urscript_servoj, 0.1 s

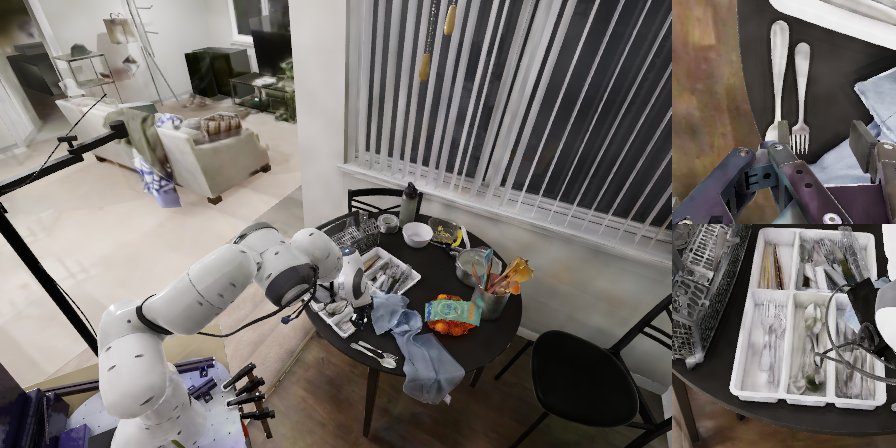R joints 6 61 12 -90 -50 147 113, 647 163 128, 15 -23 -96, 83 55 0, 49. Camera 212 -518 1229, 33 72 -61, 91 -41 0
servoj([0.1061, 1.0684, 0.2062, -1.5697, -0.8810, 2.5682, 1.9637])
rq_move(114)

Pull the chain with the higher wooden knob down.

servoj([0.1148, 0.9911, 0.1985, -1.6256, -0.9105, 2.5503, 1.9902])
rq_move(115)
